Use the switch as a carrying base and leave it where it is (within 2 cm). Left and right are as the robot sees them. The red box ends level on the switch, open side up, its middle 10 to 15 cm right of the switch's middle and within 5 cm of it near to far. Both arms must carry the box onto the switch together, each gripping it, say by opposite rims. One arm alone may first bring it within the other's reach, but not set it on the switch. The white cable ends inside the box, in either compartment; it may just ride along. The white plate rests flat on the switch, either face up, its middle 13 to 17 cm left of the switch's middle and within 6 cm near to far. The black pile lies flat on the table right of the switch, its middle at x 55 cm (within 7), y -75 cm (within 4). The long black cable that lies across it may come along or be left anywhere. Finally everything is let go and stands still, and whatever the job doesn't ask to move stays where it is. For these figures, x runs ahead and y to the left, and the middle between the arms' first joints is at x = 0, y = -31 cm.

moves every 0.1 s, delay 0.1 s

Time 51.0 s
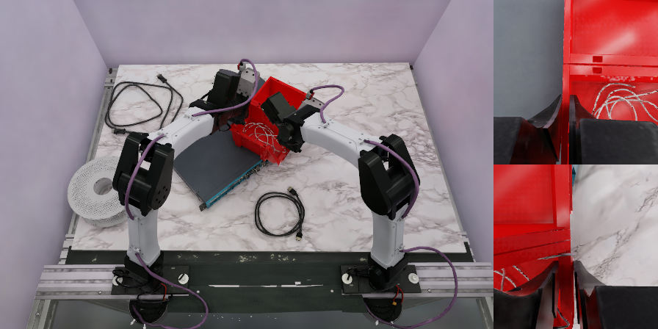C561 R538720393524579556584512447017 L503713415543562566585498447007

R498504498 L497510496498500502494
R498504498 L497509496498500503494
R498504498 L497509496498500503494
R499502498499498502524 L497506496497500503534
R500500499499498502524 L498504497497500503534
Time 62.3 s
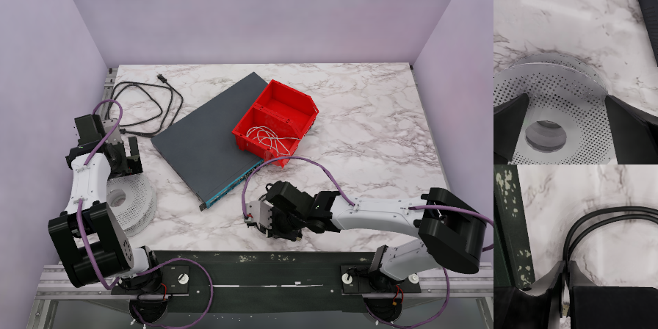C561 R519731322446584501505502600006 L413719365489588547597501522086

L500502499
L500502499
L500502499
L500502499
L500502499
L500502499
L500502499
L500502499
L499502499
L500502499
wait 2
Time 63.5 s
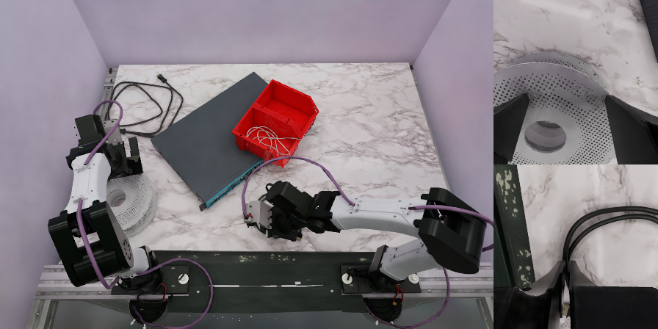C561 R519731322446584501505502600006 L414720365489588546597500522086

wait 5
R511495495497501494494 L502492490498499499500
R523490491495503488494 L506484479494499498500
R523470492495504488494 L514476468495498499500
R519451494496505490494 L522469462497498500500
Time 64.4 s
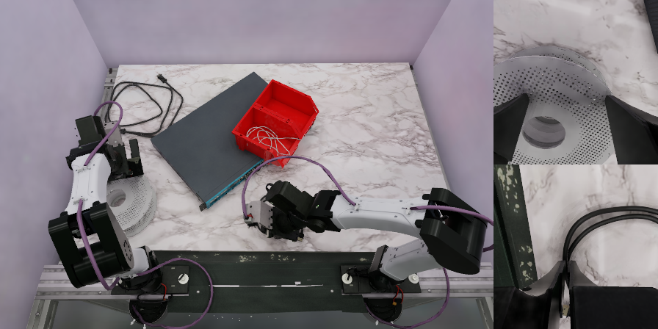C561 R521730321449586499505504600006 L415720361490590543597500523086

R517443502500513497494 L525467464502499502500
R519444508503521502494 L530474465503500502500
R533465508503528502494 L526486471502501501500
R541481509502531501494 L520495476500501500500
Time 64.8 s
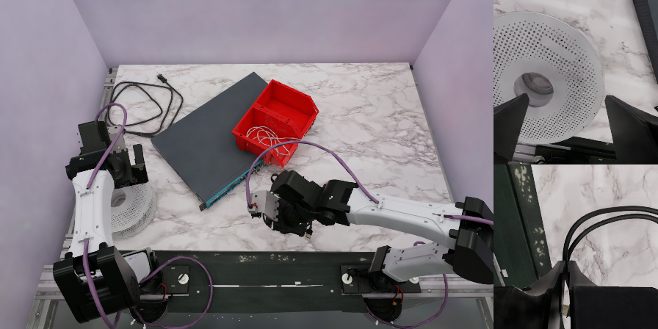C561 R525715321449586504515504599006 L422710352489588546597500522086

R536494508501526500494 L510498487
R532503506500520498494 L504498495500501501500
R520504504499512497494 L502498499
R511503504500508498494 L501498499
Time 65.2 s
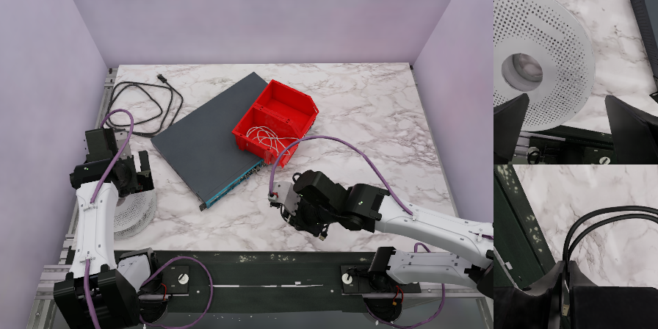C561 R533711323448584516534503594006 L426710348490588546598500522086

R507502504500505498494 L501498499
R506501504500505498494
R505501504501504499494
R505501504501504499494
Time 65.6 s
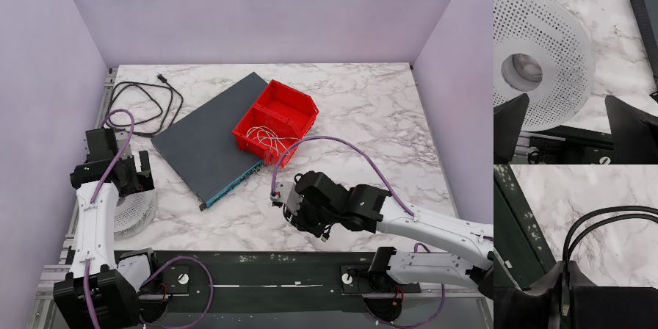C561 R534712323449585517537503593006 L426710348490588546598500521086

R505500504501504499494
R505500505501504499494
R504500505501504499494
R504499505501504499494
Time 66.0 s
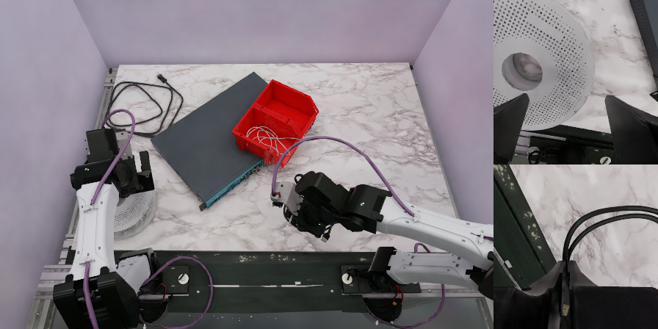C561 R535712322450585517537503593006 L426709348490588547598500521086

R504500504501504499494
R504500505501504499494
R504500505501504499494
R504499505501504499494 L497506510502500500500
R504499504501503499494 L495512519503500501500
R504499505501503499494 L494521520502500500500
R504500505501503499494 L494526519500500500500
R504499504501503499494 L495525515500500500500
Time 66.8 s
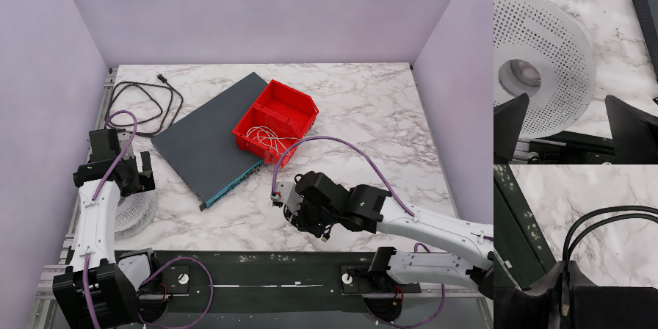C561 R535712322450585517537503593006 L426714349490589545598501521086

R504499504501503499494 L496523513500500500500
R504499504501503499494 L496519512500500500500
R504499505501503499494 L496517511
R504499504501503499494 L496515510501500500500
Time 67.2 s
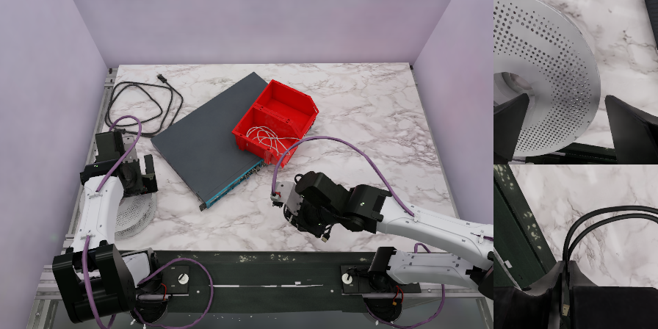C561 R535712322450585517537503593006 L425721351491590542598501521086

R504499504501503499494 L496515509
R504499504501503499494 L496515508500500500500
R504500505501503499494 L497515507499500500500
R504500505501503499494 L497511505
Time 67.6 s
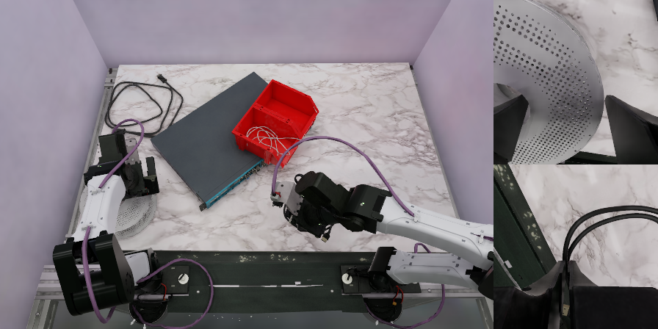C561 R535712322450585517537503593006 L425726351491591540598501521086

R504499504501503499494 L497507503500500500500
R503499503 L497503503501500500460
R503499503 L497502504501500500460
R503499503 L498503500499499500460
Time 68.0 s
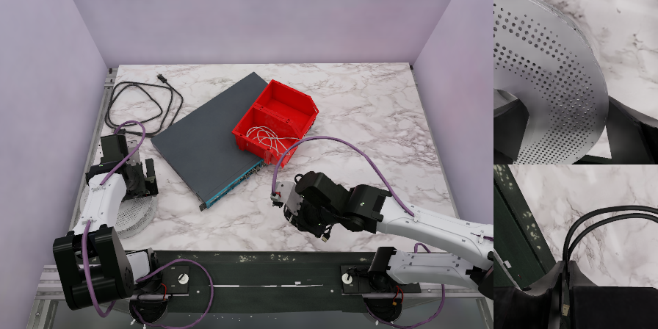C561 R535712323450585517538503593006 L425728351491592538598501521077

R503499503 L499504496497500499460
R503499503 L501495491495499498460
R502499502 L504485486492499498490
R501499502 L505468486492499498490
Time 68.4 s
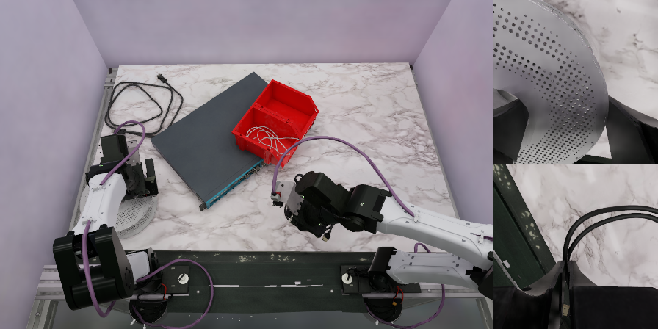C561 R535712323451585518538503592006 L425728351491592538598501521078

L505452489493499498490
L505440506500499500490
L506435519506499501490
L514448533508506501490
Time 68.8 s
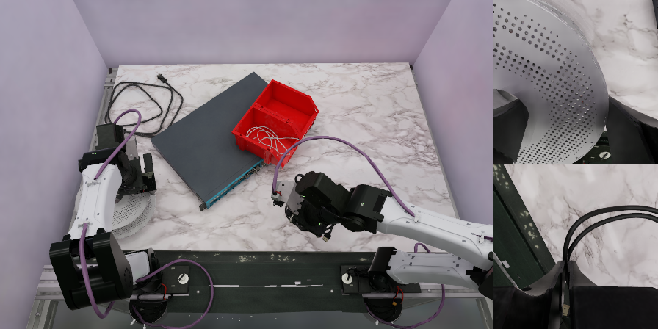C561 R535712323451585519539502592006 L427716349493594532598501520078

L520462542508511501490
L519480538504511501490
L516490531502509501490
L507491521503504501490
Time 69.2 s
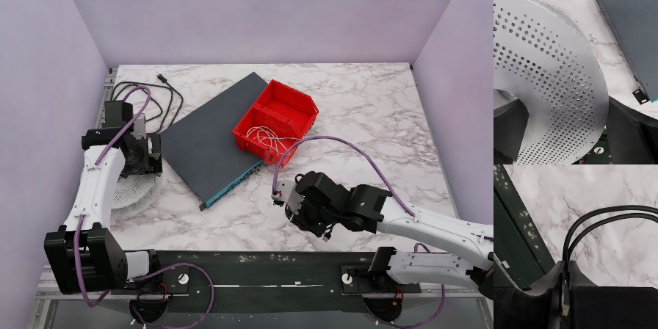C561 R536712323451585519540502592006 L433707358496593536600500510077

L502489516505502501490
L498487514506500501490
L498487514506500501490
L498487514506500501490
L498487514506500501490
L498487514506500501490
L498487514506500501490
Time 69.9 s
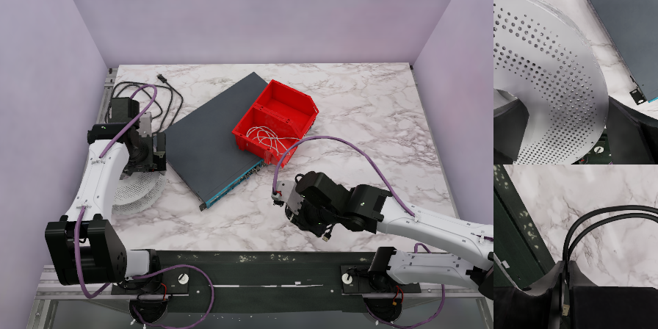C561 R536712323451585519540502592006 L435708360497594535600500507077

L498489512505500501490
L498494508504500501490
L498498504
L498500503
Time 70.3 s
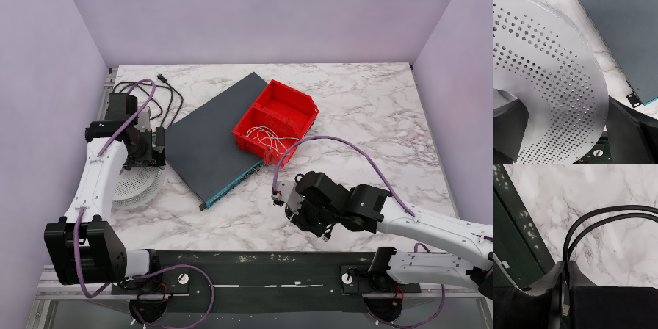C561 R536712323451585519540502592006 L435705362497592539600500507077

L498500503
L498500503
L498500503
L498500503
L498500502
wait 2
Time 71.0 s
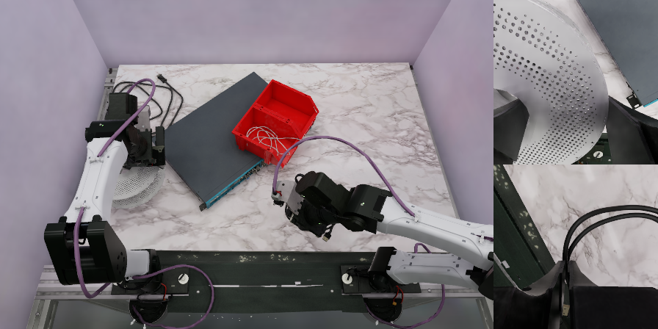C561 R536712323451585519540502592006 L435705363497592540600500507077

hold
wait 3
R505500508 L506501508
R510500517 L512501517
R520499536500505501494 L526502533500502500490
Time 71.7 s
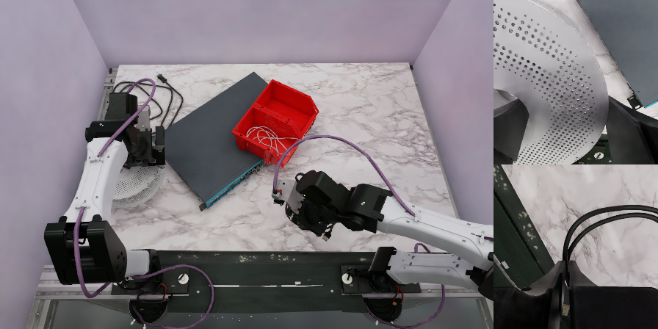C561 R536712324451585519540502592006 L435705363497591540600501507077

R525499548501507502494 L537500545501503499490
R531500559500511502494 L545499554502505499490
R533501564501512501494 L549500556501505499490
R533501568501513502494 L549500556501505499490
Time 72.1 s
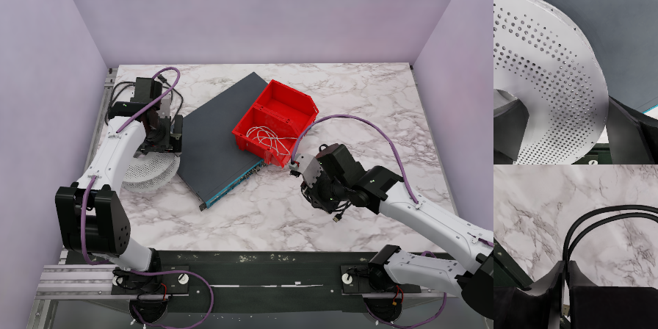C561 R547711342457585530558501581006 L446707376499592538600502498077

R532499570502514502494 L548501554500505499490
R533499571502514503494 L543501548501505499490
R533499571502515503494 L537501543501504499490
R534500570501516503494 L527506531501502499490
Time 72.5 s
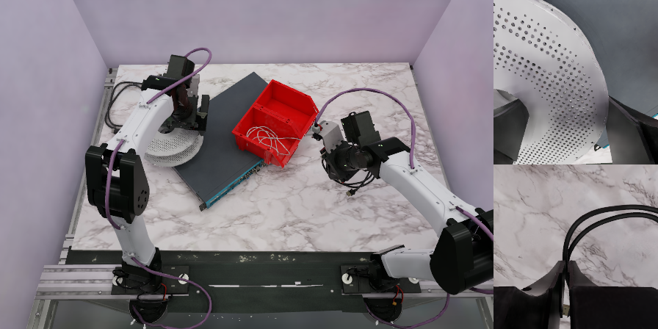C561 R562712364466586538576501565006 L461708396503591540599501489077

R535501569501517502494 L520511523502501499490
R536502568500518502494 L512517512
R537504566500519502494 L508520508
R539505565499521502494 L505522503
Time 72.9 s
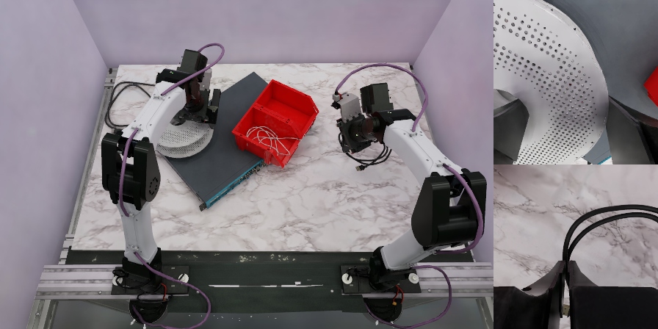C561 R575712386474586544588502548006 L467711403505591542599501486077

R541506563498522501494 L502526496498498500490
R542507561497523501494 L501523491496498500490
R542509557495523500494 L501515491496498500490
R542510559496523500494 L502509493497498500490
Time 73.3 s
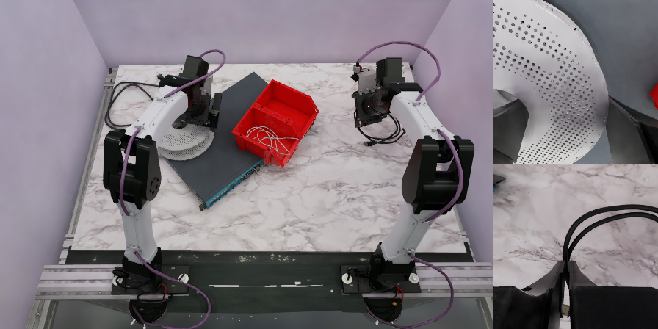C561 R587712406483585549595502530006 L467716403505591542599501486077

R542510562497523500494 L502508493497498500490
R534523561501518501494 L502508493497498500490
R527535557503513501494 L502508493497498500490
R513548537502506501494 L502508493497498500490
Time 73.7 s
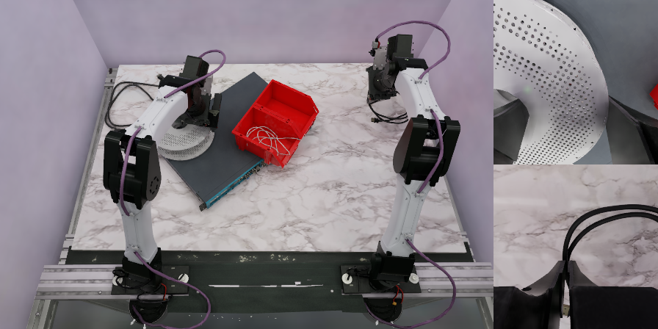C561 R602714431495584554600502506006 L467716403505591542599501486077

R504550527 L502508493497498500490
R499544511500500500494 L502508494497498499490
R497537501498500500494 L502508494497499499490
R497527497 L502508494497499499490
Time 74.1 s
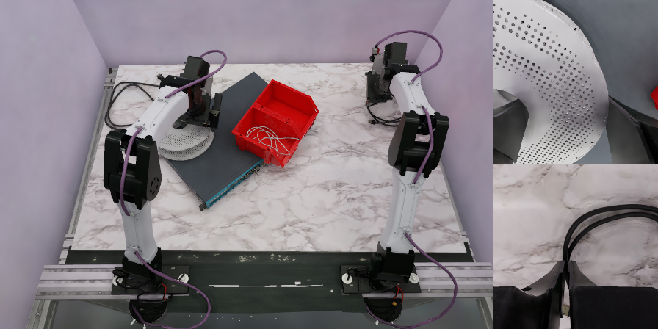C561 R606728438497584554600502501006 L467716403503591542599503487077

R496521497 L502508494497499498490
R496516499 L502508494497499498490
R496515498 L502508494497499498490
R496515498 L502508494497499498490
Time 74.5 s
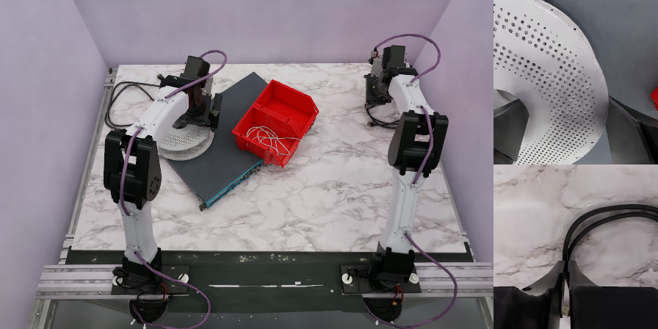C561 R606730438498585553600502501006 L467716403503591542599503487077

R496516498 L502508494497499498490
R496516497 L502508494497499498490
R496516497 L502508493497499498490
R496515497 L502507493497499498490
R496515497 L502507493496499498490
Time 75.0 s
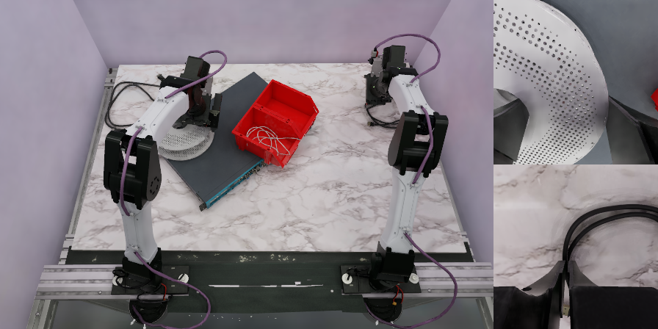C561 R606730438498584554600502501006 L467717404503590543599503487077

R496516497 L502507492496499498490
R496516497 L502506492496500499490
R496515497 L502506493496500499490
R496516497 L502506492496501499490
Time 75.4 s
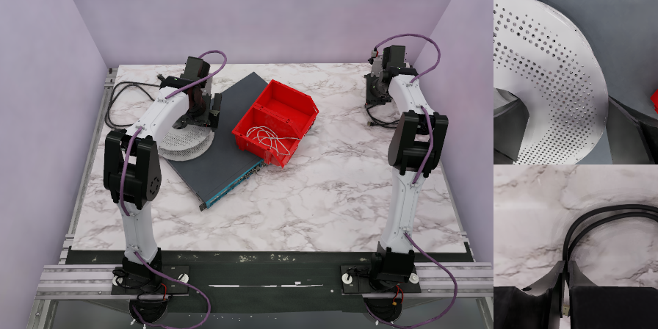C561 R606730438498584554600502501006 L467717404503590543599503488077

R496516497498499500536 L501504495496501499514
R496516497498499500536 L500503498495501499510
R496516495497499500531 L500503496494501499510
R495517493496499501500 L499502495494501499500
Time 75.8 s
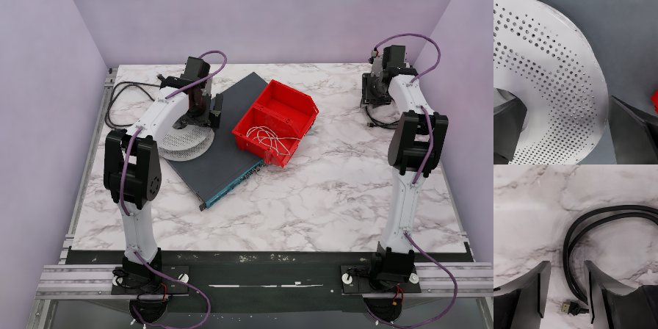C561 R606730439498584554600502501039 L467717404503590542599503488085

R495510486495499501500 L498490492495501499500
R494502480494499501500 L497480489495501499500
R495484479496498501500 L496470488495501500500
R496462481501498501500 L496464488495501499500
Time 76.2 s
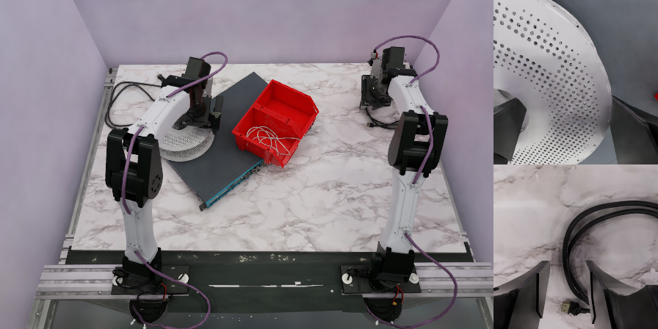C561 R606731438498585553600502501041 L467718402501592539599503488086

R499436485512498500508 L497454491501502498500
R501419487521497500508 L497447493505502497500
R502422483523497500513 L484442492516503496500
R504431483523497500508 L473431492527504494500
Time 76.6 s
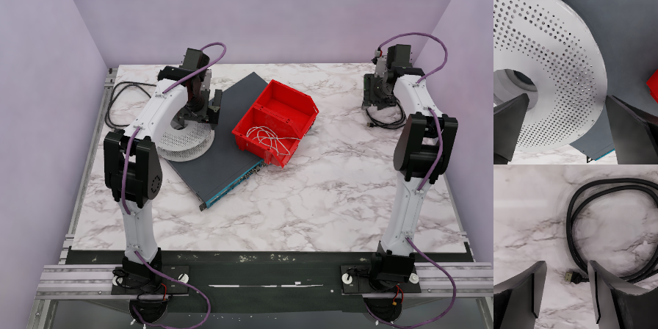C561 R605723431498585553600502501048 L466711401501593538599504488086

R503455483517497500509 L463435484529504494500
R500476482510497500500 L459443482526503495500
R497491489505497501500 L467463487518502497500
R495498492502497501500 L477483487509502498500
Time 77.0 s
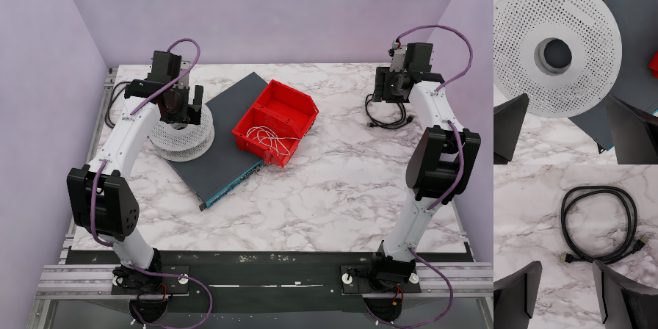C561 R608705425499574568600501499058 L455693394505581559599502490086

R495498496502496501500 L488494492504503499500
R495496497502496501500 L495496496502504499500
R495496497502497501500 L498492499503504499500
R495495497502497500500 L499489501504504498500
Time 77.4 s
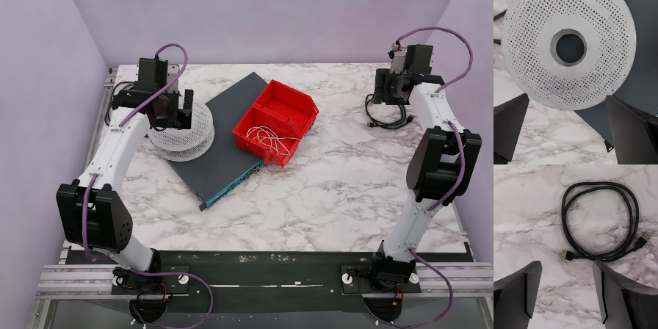C561 R608706424499574567600502500058 L451693392504579561600502491086

R496495497502497500500 L499489500503504498500
R496495497502497500500 L499489500503503499500
R496495497502497500500 L499489500503503499500
R496495497502497500500 L499489500503503499500
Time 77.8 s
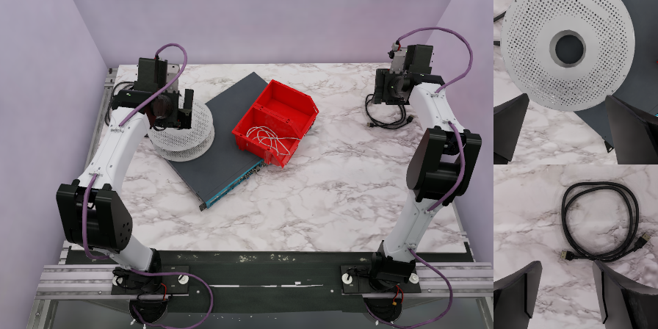C561 R608706424499574567600502500058 L451693392505579561600502490086

R496495497502497500500 L499489500503503499500
R495495498502497500500 L499489500503503499500
R496494499503497500500 L499489500503503499500
R497494501503498500500 L499489500503503499500
R498497501 L499489500503503499500
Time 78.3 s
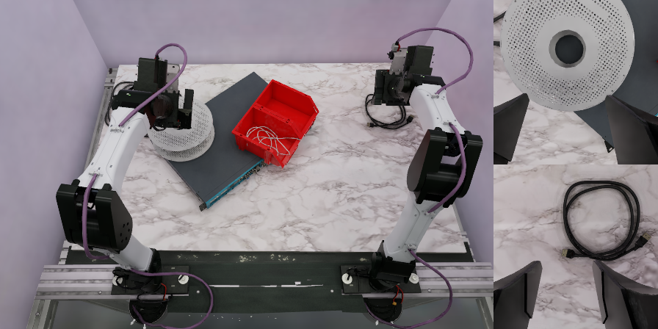C561 R607705423498574568600502501058 L451693392505579561599502490086

R498499501 L499490500503502499500
L500493500
L500496501
R499499501 L500497501
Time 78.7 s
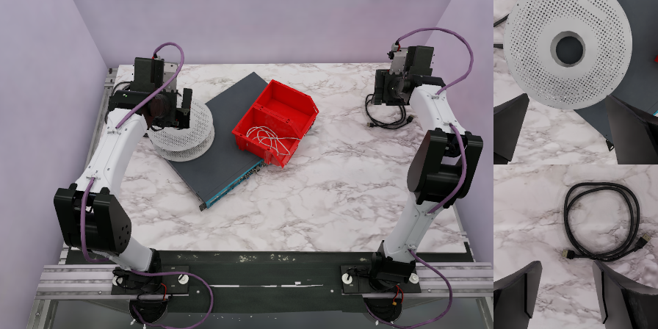C561 R607705423498573568600502502058 L451691392507578563599501488086

R499499501 L500498501
R499499501 L500498501
L500498501
L500498501
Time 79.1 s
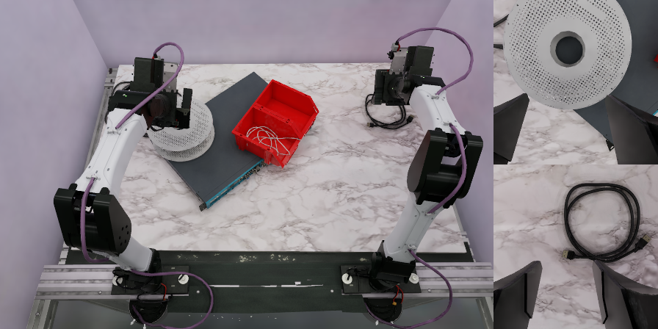C561 R607705423497573568600502502058 L451691392507578563599501488086

L500498501
L500498501
L500498501
L500498501
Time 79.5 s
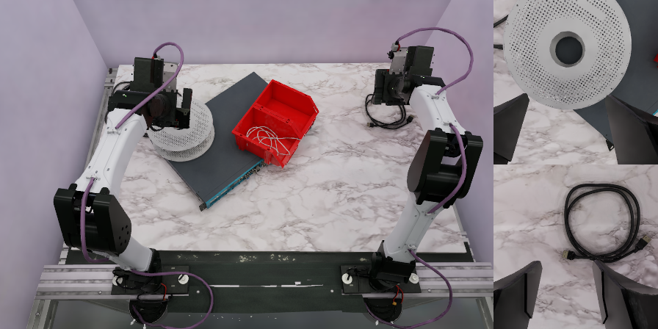C561 R607705423497573569600502502058 L451691392507578563599501488086

hold
hold
hold
hold
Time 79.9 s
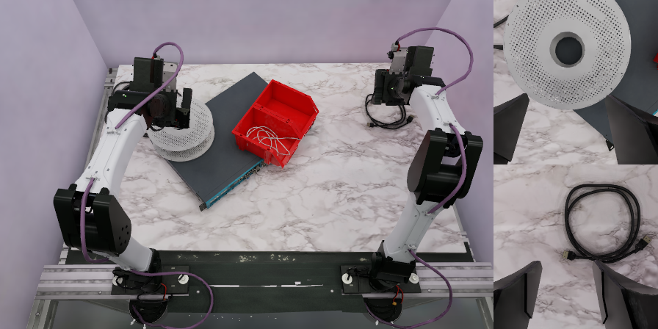C561 R607705423497573569600502502058 L451691392507577563599501487086

hold
hold
hold
